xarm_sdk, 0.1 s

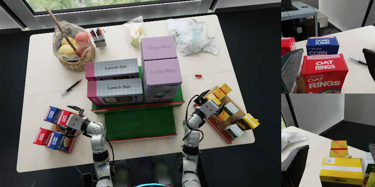R 371 -336 175, 62 -78 -6, -78 -62 -4, 81. L 350 334 169, 47 88 -10, 88 -46 6, 81. Camera 177 5 926, 31 -1 -95, -9 -100 -1
right.set_servo_cartesian([371.0, -336.4, 174.8, -150.8, -85.8, -80.9])
right.set_gripper_position(838)
left.set_servo_cartesian([350.4, 334.3, 169.0, 149.0, -83.6, 93.2])
left.set_gripper_position(845)

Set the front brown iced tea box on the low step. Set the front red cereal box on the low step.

right.set_servo_cartesian([370.2, -335.1, 169.1, -175.7, -85.2, -58.5])
right.set_gripper_position(850)
left.set_servo_cartesian([347.7, 336.2, 163.8, 171.5, -84.0, 73.9])
left.set_gripper_position(847)
